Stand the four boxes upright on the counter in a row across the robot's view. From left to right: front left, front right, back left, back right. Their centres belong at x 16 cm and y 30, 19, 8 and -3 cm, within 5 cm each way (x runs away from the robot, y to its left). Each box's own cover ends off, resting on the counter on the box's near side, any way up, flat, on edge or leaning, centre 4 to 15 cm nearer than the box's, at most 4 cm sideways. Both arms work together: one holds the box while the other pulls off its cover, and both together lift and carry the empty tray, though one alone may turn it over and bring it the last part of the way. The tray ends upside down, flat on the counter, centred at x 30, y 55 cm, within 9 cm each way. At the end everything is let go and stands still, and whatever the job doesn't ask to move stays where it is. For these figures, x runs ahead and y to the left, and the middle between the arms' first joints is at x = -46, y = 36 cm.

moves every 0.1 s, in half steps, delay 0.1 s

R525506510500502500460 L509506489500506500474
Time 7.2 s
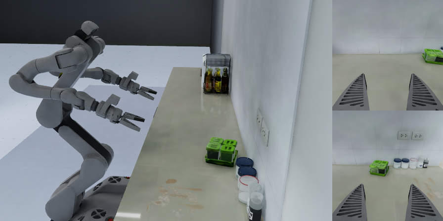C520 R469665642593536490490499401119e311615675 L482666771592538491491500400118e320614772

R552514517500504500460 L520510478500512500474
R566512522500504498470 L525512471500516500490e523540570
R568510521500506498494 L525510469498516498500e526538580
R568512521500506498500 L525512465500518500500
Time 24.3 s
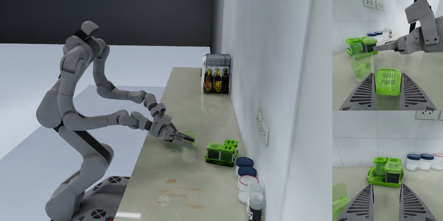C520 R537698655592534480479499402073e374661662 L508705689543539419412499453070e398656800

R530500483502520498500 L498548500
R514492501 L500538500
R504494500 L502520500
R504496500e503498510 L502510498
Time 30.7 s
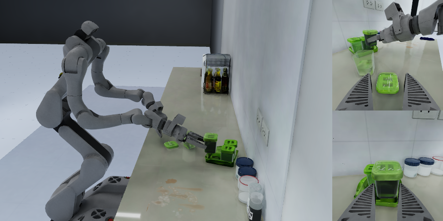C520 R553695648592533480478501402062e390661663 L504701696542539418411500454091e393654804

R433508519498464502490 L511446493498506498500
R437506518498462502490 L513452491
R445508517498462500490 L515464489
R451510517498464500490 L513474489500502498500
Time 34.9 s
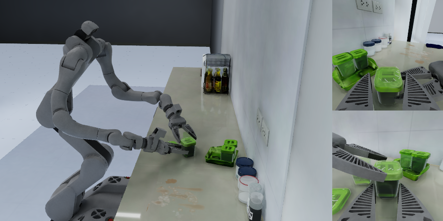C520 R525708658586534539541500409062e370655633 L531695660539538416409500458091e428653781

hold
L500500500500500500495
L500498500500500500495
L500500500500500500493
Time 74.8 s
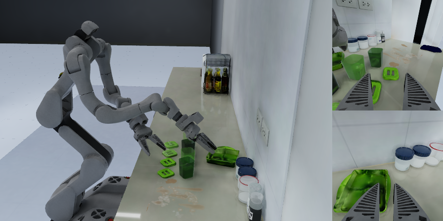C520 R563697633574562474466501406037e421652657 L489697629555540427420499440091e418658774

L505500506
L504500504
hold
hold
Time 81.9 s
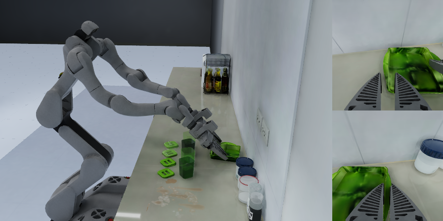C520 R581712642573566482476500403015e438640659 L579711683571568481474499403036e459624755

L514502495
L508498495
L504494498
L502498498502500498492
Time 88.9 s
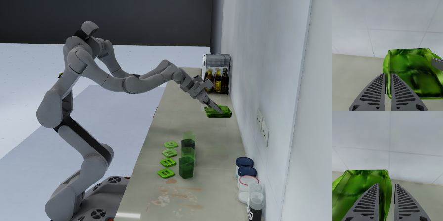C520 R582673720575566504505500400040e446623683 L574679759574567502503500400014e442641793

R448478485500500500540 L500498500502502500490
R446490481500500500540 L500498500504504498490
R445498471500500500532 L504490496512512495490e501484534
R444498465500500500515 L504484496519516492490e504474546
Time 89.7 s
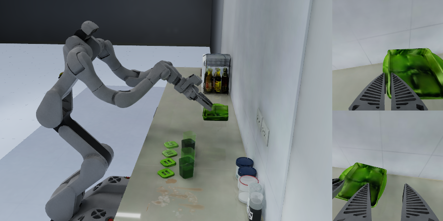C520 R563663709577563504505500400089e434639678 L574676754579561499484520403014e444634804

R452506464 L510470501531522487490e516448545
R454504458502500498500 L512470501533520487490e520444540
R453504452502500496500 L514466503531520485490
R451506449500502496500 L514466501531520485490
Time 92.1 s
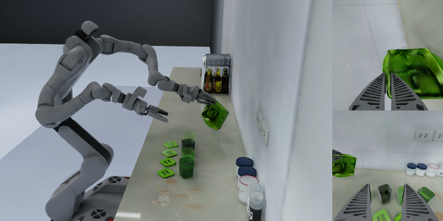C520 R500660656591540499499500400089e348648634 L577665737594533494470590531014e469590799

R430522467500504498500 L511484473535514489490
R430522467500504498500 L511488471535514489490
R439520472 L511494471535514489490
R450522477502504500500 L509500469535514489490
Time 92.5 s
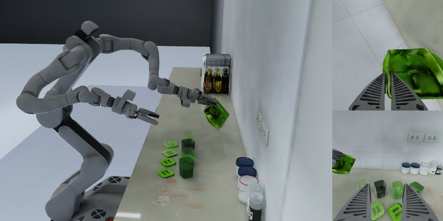C520 R488661650593537497497500400089e327633634 L578666734595529494479580556014e473585787

R470516485 L509506467535514489490
R485512493e491480489 L509510465535514491490
R496506498e502490482 L507514465537514490490
R498506498 L506514463537514488490
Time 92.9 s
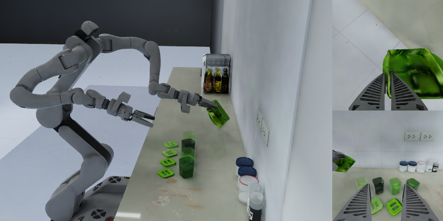C520 R483663647593536496496501400089e320625634 L579671731596526493489563577014e475584772

R497504494 L504520463535512491490
R497504494 L504526463535512491490
R500502496 L503528466535512493490e484534435
L501536468534512495490e480538444
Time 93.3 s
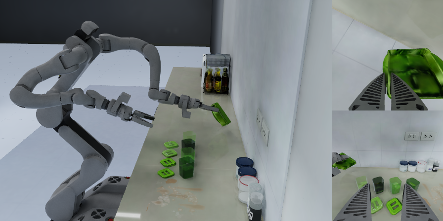C520 R483663647593537496496500400089e320624633 L580676727597522492498541591014e473588757

L501540474532510495490
L500538476530510497490
Re505496485 L500538480526508497490
Re504494483 L501536486522506498490
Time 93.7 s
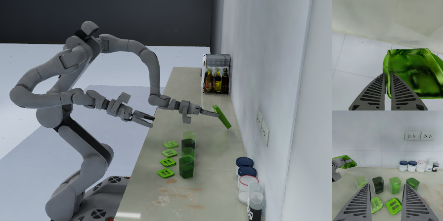C520 R483663647593536496495501400089e320624633 L581683724598520491506518598014e469595747

L499532486516504500490e492530497
L499526490512504501490e499524510
L500522502510502499490
L500520502508502499490
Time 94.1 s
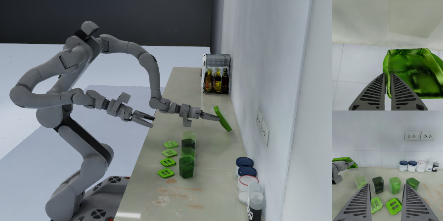C520 R483663647593536496496500400089e321624631 L582687722597520491508507599014e467600745

L497518492506504501490
L499516494506502501490e504514516
Re505494485 L500514496506502499490e504516520
Re504494483 L501516510506500499490
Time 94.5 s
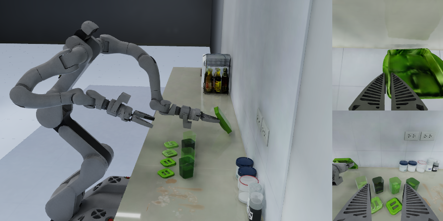C520 R483663647593537496495501400089e321623631 L582690721597520490509503600014e466603746

L498514504
L498508496
L498506496e503504510
L500504496e503502510
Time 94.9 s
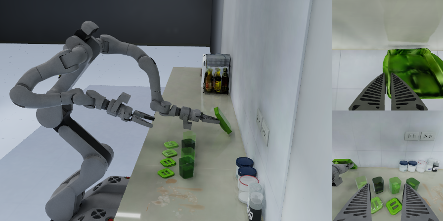C520 R483663647593537496496500400089e321623630 L582692722597520491509501600014e466605747

L500504504
hold
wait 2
L498514498502500500507
L498526498
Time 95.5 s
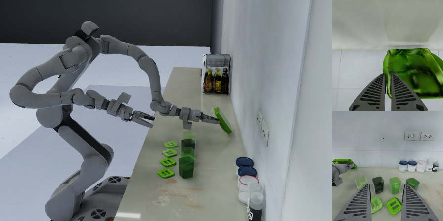C520 R483663647593537496496500400089e321623629 L582692722597520491509501600014e467605748

L492528499500502504500
L484524502501502508500e513494527
L480520504501500514500e521474534
L481522514502498516500
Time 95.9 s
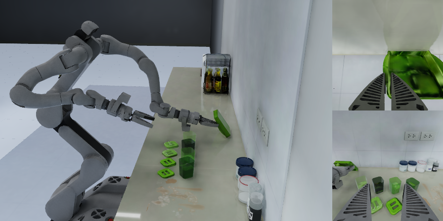C520 R483663647593537496496500400089e321623629 L580697721596524489511501599014e467606750

L481524510504498518500
L480526506504500520500
L488516505501500514500e515474527
L495508507501498508500e510488523
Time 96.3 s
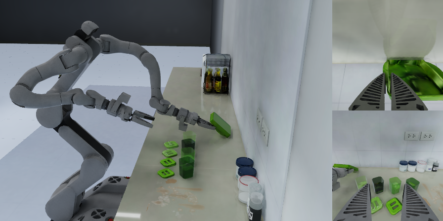C520 R483663647593537496496500400089e321623629 L575702721593536490511500599014e470600753

L497506512500498504537
L499504510500500502537
L499500508500500502521
L499502506500500502505
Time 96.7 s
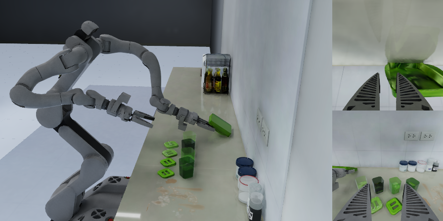C520 R483663647593537496496500400089e321623629 L575704724592539491509500600046e471598757

L494506505500500504500
L490510503501500508500
L484514502501500512500e508482523
L480518504501500514500e508480525
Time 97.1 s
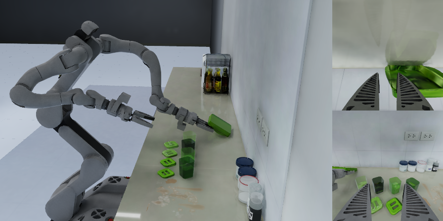C520 R483663647593537496496500400089e321623629 L573706724590543491510500600048e472596758

L479520508501500514500
L480518506501500514500
L480516506501500514500
L478514506501498512500
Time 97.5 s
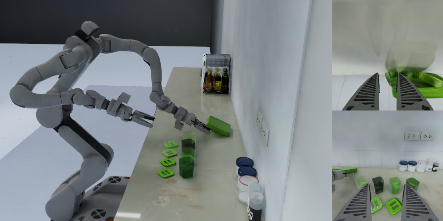C520 R483663647593537496496500400089e321623629 L567710725584553491510500599048e474592762

L478510504501498510500
L476510504501500510500
L476508506501500510500
L476506504501498510500
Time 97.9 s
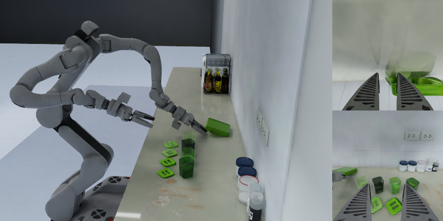C520 R483663647593537496496500400089e321623629 L563713725581558492510500599048e474589763

L474502503499498506500
L474500505
L476498506
L476496502
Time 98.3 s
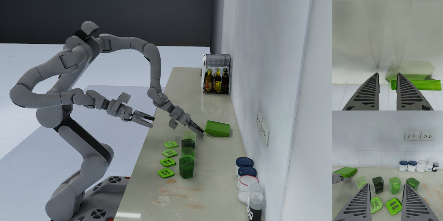C520 R483663647593537496496500400089e321623629 L557714726579561492510501600048e475587765

L474496503
L472494503
L468484503
L464474505500500496500
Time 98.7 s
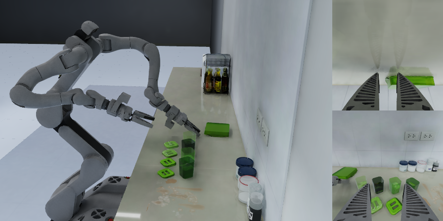C520 R483663647593537496496500400089e321623629 L551714727578561492509500600048e475587765

L469462507499500492500
L470456505499502490500e501490512
L478446502499502490540e501486514
L483446512497498490540
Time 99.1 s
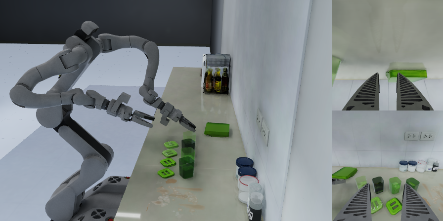C520 R483663647593537496496500400089e321623629 L544706728582557492510500599057e475584765

L493434507497500488523
L494430503497500486506
L500454498499500490500e501486506
L499482494e501496512
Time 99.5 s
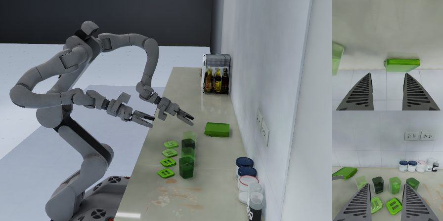C520 R483663647593537496496500400089e321623629 L542694730586550492510500600088e475580765

hold
hold
hold
hold
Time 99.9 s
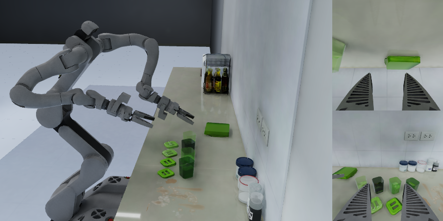C520 R483663647593537496496500400089e321623629 L542693730586550492510500600088e475580766

hold
hold
hold
hold
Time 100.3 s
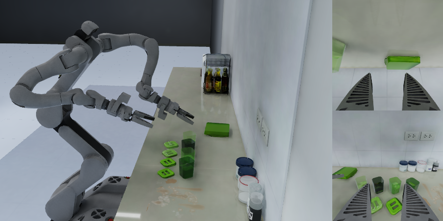C520 R483663647593537496496500400089e321623629 L542693730586550492510500600088e475580766

hold
hold
hold
hold
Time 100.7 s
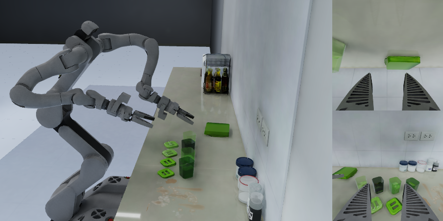C520 R483663647593537496496500400089e321623629 L542693730586550492510500600088e475580766

hold
hold
hold
hold
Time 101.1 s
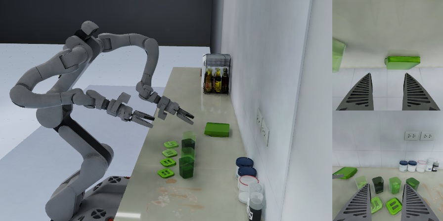C520 R483663647593537496496500400089e321623629 L542693730586550492510500600088e475580766

done
